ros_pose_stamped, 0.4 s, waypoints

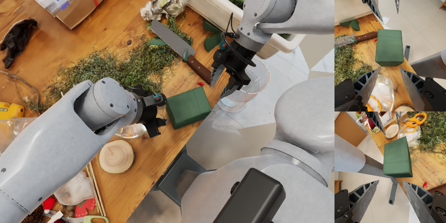R 165 -264 154, -6 62 -78, 77 -47 -43, 54. L 254 -109 143, -25 -42 -87, -87 50 1, 49. Camera 151 -3 765, 14 -19 -97, -78 -62 1
right_pose: {position: {x: 0.1651, y: -0.2645, z: 0.1535}, orientation: {x: -0.851, y: -0.408, z: -0.115, w: 0.310}}
right_gripper: {position: 0.0536}
left_pose: {position: {x: 0.2537, y: -0.1091, z: 0.1431}, orientation: {x: 0.484, y: -0.837, z: 0.125, w: 0.222}}
left_gripper: {position: 0.0493}

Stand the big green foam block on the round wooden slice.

right_pose: {position: {x: 0.1647, y: -0.2628, z: 0.1530}, orientation: {x: -0.852, y: -0.406, z: -0.116, w: 0.310}}
right_gripper: {position: 0.0530}
left_pose: {position: {x: 0.2546, y: -0.1134, z: 0.1431}, orientation: {x: 0.481, y: -0.839, z: 0.125, w: 0.221}}
left_gripper: {position: 0.0492}
